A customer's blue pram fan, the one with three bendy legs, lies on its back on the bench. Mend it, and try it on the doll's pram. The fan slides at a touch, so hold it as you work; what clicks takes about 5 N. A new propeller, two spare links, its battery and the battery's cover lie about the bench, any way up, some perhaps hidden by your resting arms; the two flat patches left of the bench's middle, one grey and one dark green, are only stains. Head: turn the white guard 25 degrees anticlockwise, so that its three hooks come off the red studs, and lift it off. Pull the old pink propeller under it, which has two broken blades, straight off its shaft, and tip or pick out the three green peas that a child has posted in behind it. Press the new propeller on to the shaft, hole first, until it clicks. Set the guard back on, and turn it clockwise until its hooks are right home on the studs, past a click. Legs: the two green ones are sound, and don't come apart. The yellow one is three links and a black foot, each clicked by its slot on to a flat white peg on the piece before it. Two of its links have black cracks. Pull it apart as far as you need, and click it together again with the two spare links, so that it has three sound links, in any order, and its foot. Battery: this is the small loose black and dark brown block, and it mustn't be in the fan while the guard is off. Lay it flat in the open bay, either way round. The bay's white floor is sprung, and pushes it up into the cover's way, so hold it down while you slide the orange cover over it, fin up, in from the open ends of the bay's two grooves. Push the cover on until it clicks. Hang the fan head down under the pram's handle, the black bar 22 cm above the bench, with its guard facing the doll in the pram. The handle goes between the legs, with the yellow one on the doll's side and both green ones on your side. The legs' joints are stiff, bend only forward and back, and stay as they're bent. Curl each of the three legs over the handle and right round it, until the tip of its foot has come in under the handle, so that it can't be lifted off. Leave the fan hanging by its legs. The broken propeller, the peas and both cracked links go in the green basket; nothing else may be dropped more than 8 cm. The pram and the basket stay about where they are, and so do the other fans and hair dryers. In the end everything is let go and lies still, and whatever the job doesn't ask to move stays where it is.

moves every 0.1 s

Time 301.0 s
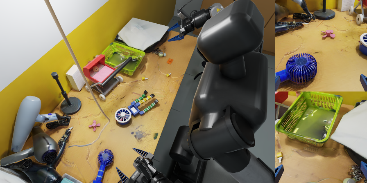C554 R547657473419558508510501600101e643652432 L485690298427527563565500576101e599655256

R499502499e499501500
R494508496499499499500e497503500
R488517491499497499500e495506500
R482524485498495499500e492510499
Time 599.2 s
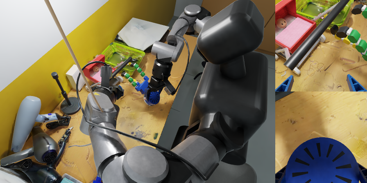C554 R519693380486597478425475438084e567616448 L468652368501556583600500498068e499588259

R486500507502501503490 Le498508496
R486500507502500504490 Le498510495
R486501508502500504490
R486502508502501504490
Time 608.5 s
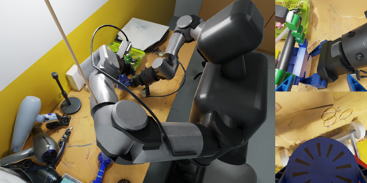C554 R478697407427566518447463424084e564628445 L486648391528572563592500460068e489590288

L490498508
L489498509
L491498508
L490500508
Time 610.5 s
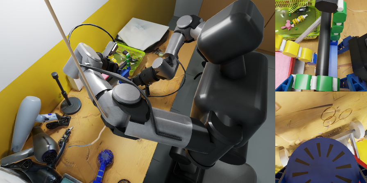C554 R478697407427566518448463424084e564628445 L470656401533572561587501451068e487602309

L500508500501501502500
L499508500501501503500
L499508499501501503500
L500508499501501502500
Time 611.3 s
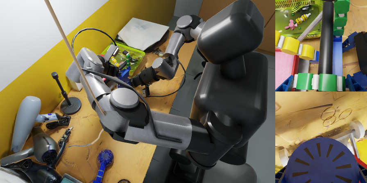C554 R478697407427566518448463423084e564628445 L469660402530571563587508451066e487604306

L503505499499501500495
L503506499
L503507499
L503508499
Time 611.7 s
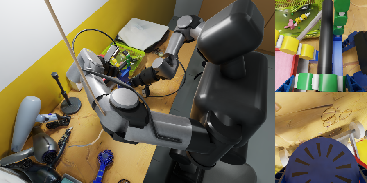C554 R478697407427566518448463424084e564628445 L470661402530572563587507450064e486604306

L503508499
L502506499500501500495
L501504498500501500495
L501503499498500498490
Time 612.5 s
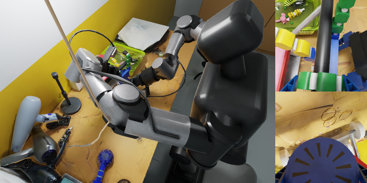C554 R478697407427566518447463424084e564628445 L471663401536573559589493455055e488606312

L499502501492486490490
L499501501496492495490
L499500502499498500495
L499500502500499501495
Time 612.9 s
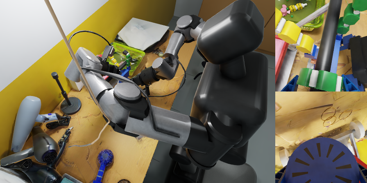C554 R478697407427566518447463424084e564628445 L471664401535574558592484464054e488606313

L499500502500499500495
L499500502500500500505
L499500502
L499500502
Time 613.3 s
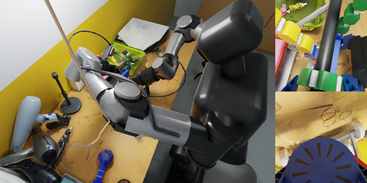C554 R478697407427566518447463424084e564628445 L471664401535574557592484464054e488606313

L499500502
L499500502
L499500502501499501515
L499500502501499501515
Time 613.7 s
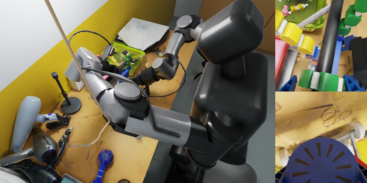C554 R478697407427566518447463424084e564628445 L470663401534574558592485465063e488606313

L500500500500500500510
hold
hold
hold
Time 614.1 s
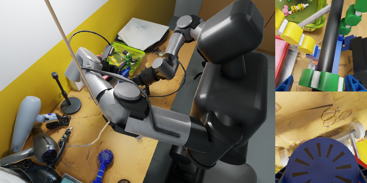C554 R478697407427566518447463424084e564628445 L470663401534574558592485465069e488605313

hold
L500486499503505504500
L499472498507510508500
L494468502507506509500
L492474505505502507500
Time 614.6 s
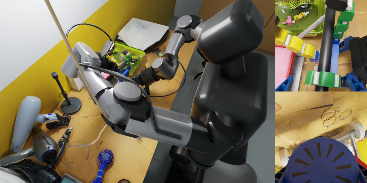C554 R478697407427566518447463424084e564628445 L469654401532573561590497456069e488602311

L491486508503497504495
L488495509501493502495
L488500508500492501490
L489500510500492500490
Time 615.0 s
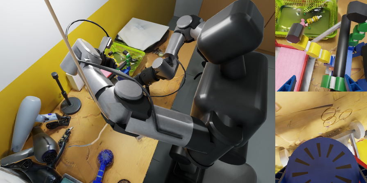C554 R478697407427566518447463424084e564628445 L464652405525572565594500465059e489601311

L493500507500494500490
L492501507501495501490
L490502507501495502490
L489503508501494502490
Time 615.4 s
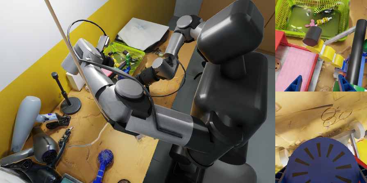C554 R478697407427566518447463424084e564628445 L460653408518572567596502473044e489601312

L489504509501494501490
L491504508501495501490
L491506508502496503490
L491508508502498504490
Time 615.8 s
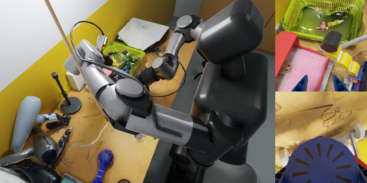C554 R478697407427566518447463424084e564628445 L456654412511570570598506479029e489602313

L492509507502499504490
L491508508503499504492
L492509508503499504500
L491508508503498504500
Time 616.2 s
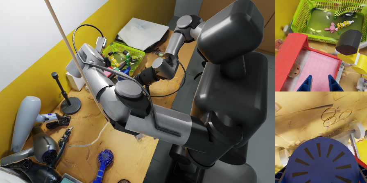C554 R478697407427566518447463424084e564628445 L452658415505568573597513481020e489604314

L494506507502499503500
L497506509502500503500
L497506512503499503500
L498507513502499503500
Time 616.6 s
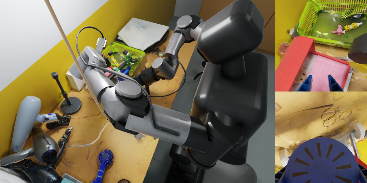C554 R478697407427566518447463424084e564628445 L450660419501566576597518483020e489606315

L500505509
L504502509
L506501510
L508500512
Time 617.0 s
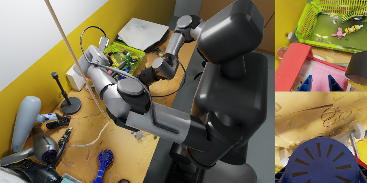C554 R478697407427566518447463424084e564628445 L452661423501565576597519483020e490607318

L508496505499500498500
L508491497497499495500
L510479492496499494512
L511469491497500495512
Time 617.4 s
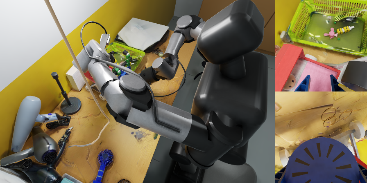C554 R478697407427566518447463424084e564628445 L456657421505569572598511483028e491604319

L518469489496500493524
L525472487494500489519
L524484489496505493530
L517493493500509499522
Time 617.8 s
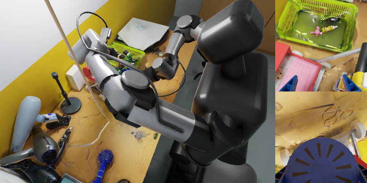C554 R478697407427566518447463424084e564628445 L463648415514573567598501479062e492598317

L516499493500510499511
L516500493500510498500
L514502494500509499500
L513505494500508500500
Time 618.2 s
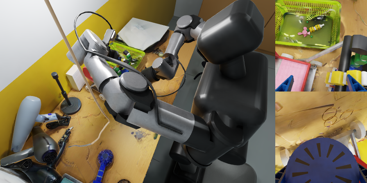C554 R478697407427566518447463424084e564628445 L469649413523572565594501466068e491599317

L513507493500508500500
L512509493500507499500
L511510494500506499500
L510510495499506499500
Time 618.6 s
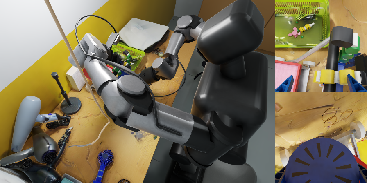C554 R478697407427566518447463424084e564628445 L473652410530572562590500457068e490600315

L507507496499504499500
L505508498500503500500
L505510497
L504512497499502500500
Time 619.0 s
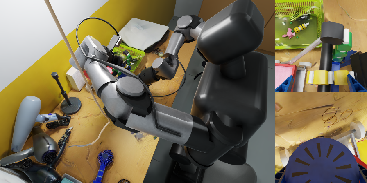C554 R478697407427566518447463424084e564628445 L475654409532572562588501453068e489601315

L504511497499503500500
L503511497
L502511497
L501510498
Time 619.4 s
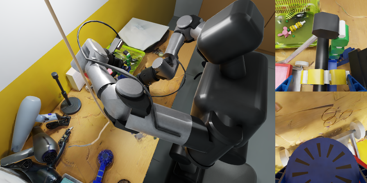C554 R478697407427566518447463424084e564628445 L476657409534572561587500451068e489603315

L500507499500501500500
L501508499
L501507499
L501506499
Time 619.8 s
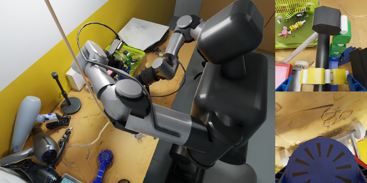C554 R478697407427566518447463424084e564628445 L476659409534572561587500451068e489604315

L501506499499501500495
L501507499499501500495
L500507499
L499507499
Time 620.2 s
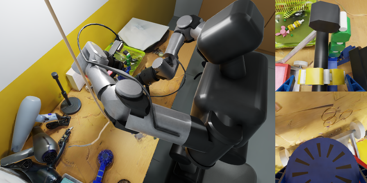C554 R478697407427566518447463424084e564628445 L476661409535572560587500450064e489605315

L498506499
L498506500
L498504500
L497503501500500500495
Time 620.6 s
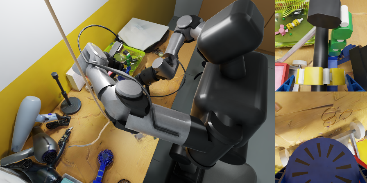C554 R478697407427566518447463424084e564628445 L476662409535572559586499449063e489606316

L496501503500500500495
L497501503500499501492
L497499502501499502492
L497499501502499502494
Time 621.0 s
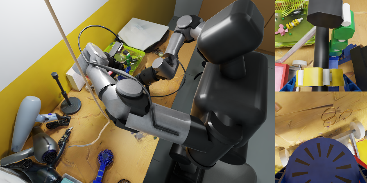C554 R478697407427566518447463424084e564628445 L476663409535572559586500449056e489606316

L497499501503499503500
L497499501503499504500
L497499501503499504500
L497500501503499505507
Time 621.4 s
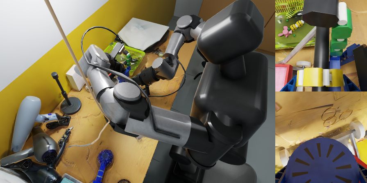C554 R478697407427566518447463424084e564628445 L476663409531572562586507449055e488605312

L497500500502499503500
L497500500
L497500500
L497500500
L497500500
L497500500
L497500500
L497500500
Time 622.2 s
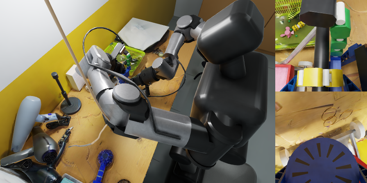C554 R478697407427566518447463424084e564628445 L476663409530571563586508450055e488605311

L497500500500499500514
L497500500500500500514
L500500500500500500508
L503500500
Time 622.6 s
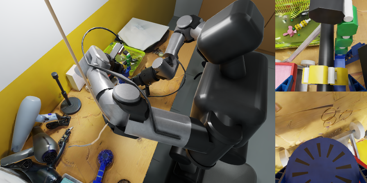C554 R478697407427566518447463424084e564628445 L474663410529571564586509451068e488605311

L503500500
L503500500
L504486499498500497500
L505471498496500495500
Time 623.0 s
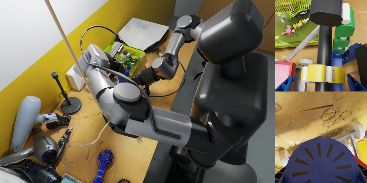C554 R478697407427566518447463424084e564628445 L475660409531572562587505451068e488603311

L513467497497498495500
L522472494498497496500
L521485491
L518494493500500500500
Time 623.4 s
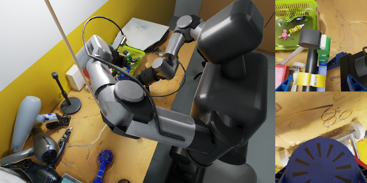C554 R478697407427566518447463424084e564628445 L481651406531572562589500454068e489596307

L516498493499499500500
L516497493
L516497494500499500500
L516498493
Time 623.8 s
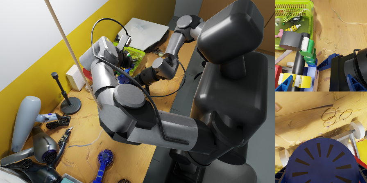C554 R478697407427566518447463424084e564628445 L486650404530572563590500457068e489593301

L516498493
L514498494499499500500
L514498497
L516497500
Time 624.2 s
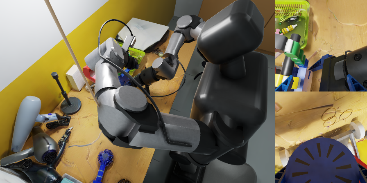C554 R478697407427566518447463424084e564628445 L491649403529572563591500458068e489590298

L517497501500500500500
L517498501e500499496
L512499500499500500500e499502497
L511498505
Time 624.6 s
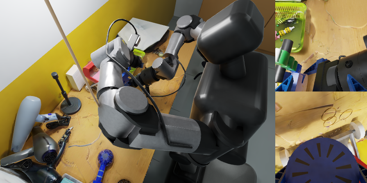C554 R478697407427566518447463424084e564628445 L496648403527573563591500460068e490589297

L511499509
L512499512
L510499511
L504499508
